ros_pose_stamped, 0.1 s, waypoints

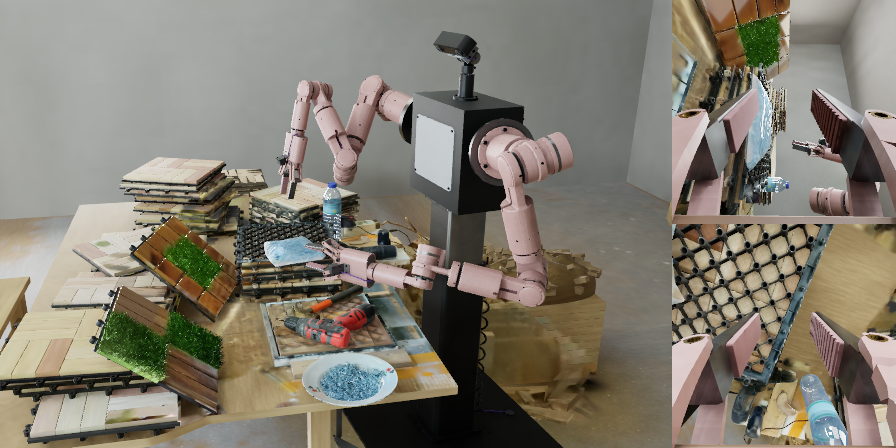R 355 -373 237, 20 1 -98, 17 -98 3, 45. L 415 42 193, 58 -82 -2, 2 -1 100, 47. Camera 944 1675 908, -32 -88 -34, -94 35 0
right_pose: {position: {x: 0.3552, y: -0.3731, z: 0.2372}, orientation: {x: 0.991, y: 0.088, z: 0.100, w: 0.005}}
right_gripper: {position: 0.0445}
left_pose: {position: {x: 0.4146, y: 0.0423, z: 0.1934}, orientation: {x: 0.678, y: 0.221, z: 0.207, w: 0.670}}
left_gripper: {position: 0.0472}

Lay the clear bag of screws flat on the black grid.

right_pose: {position: {x: 0.3549, y: -0.3731, z: 0.2373}, orientation: {x: 0.991, y: 0.091, z: 0.102, w: 0.003}}
right_gripper: {position: 0.0459}
left_pose: {position: {x: 0.4113, y: 0.0530, z: 0.2012}, orientation: {x: 0.683, y: 0.219, z: 0.210, w: 0.664}}
left_gripper: {position: 0.0479}
